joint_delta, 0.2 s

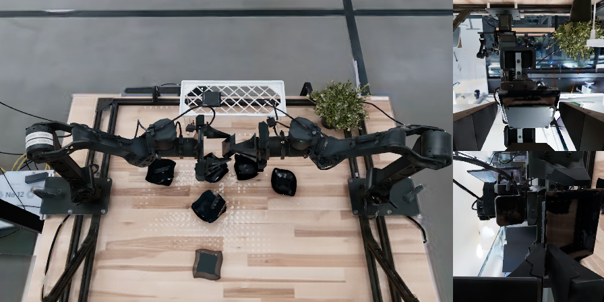R joints -15 83 37 45 -15 90, 70 -14 241, 1 100 -8, 0 -8 -100, 2. L joints 16 93 37 53 14 2, 85 9 213, 3 -100 -6, 100 3 0, 69. Camera -303 10 1049, 41 0 -91, 0 -100 0

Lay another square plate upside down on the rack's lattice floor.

R500500500500500500498 L502501501500502499480
